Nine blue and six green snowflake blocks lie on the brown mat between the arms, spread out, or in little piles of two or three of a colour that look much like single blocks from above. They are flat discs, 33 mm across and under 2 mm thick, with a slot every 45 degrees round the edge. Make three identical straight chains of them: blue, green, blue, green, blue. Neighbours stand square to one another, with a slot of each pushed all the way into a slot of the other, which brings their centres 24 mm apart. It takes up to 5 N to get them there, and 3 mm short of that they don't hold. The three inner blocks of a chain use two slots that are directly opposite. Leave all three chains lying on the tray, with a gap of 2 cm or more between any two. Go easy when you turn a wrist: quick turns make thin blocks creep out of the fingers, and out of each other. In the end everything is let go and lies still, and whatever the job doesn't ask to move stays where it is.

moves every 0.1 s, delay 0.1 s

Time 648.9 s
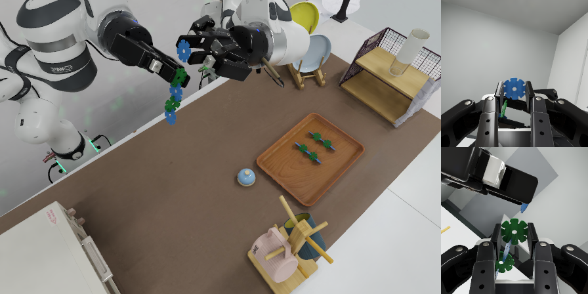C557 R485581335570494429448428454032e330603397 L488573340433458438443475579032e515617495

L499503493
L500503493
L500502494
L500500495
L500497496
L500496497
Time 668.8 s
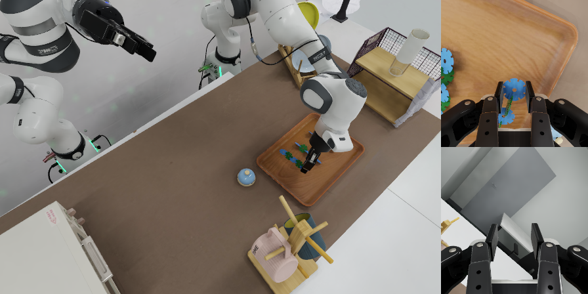C557 R468583353570494429447428455041e311611401 L575727376479596482453474416032e530629486

L504514498502498498490
L503514498502498498490
L503515498501498498490
L503515497
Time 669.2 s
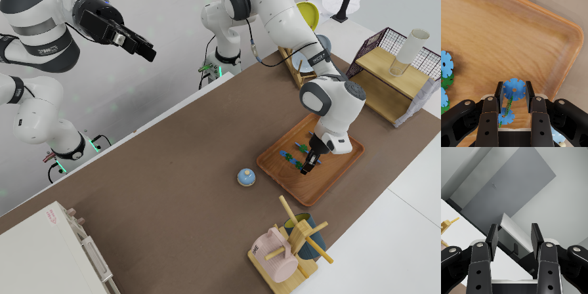C557 R468583353570494429447428455041e311611401 L575730376479596482453474416032e530630486

L502512498
L501510498
L501507498
L500506498
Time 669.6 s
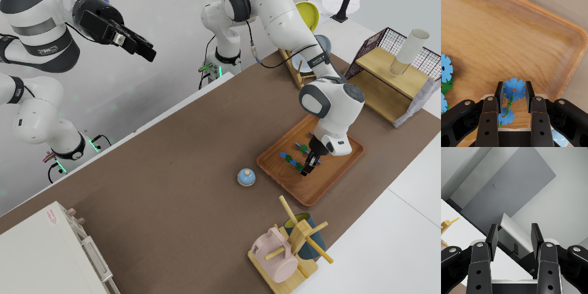C557 R468583353570494429447428455041e311611401 L576731376480596482453475415032e531631485

L500506498
L500506498
L501506499
L501505500
L502503500
